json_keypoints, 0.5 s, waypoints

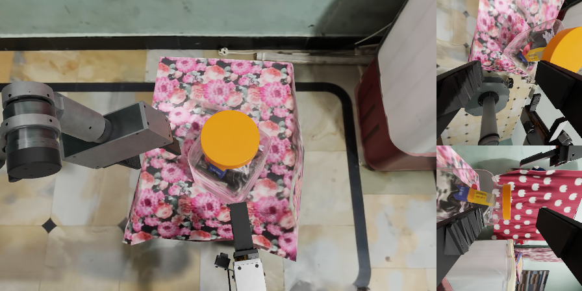R 333 -106 242, 99 14 0, 0 0 100, 72. L 438 45 266, 8 -28 -96, 23 -93 29, 72. Camera 240 -89 917, 31 3 -95, 1 -100 -3
{"right": {"points": [214.6, -122.7, 241.2, 333.6, -106.3, 195.5, 333.3, -106.0, 287.5]}, "left": {"points": [428.8, 79.1, 381.0, 449.0, 2.6, 279.8, 427.9, 88.0, 252.8]}}

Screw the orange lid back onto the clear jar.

{"done": true}
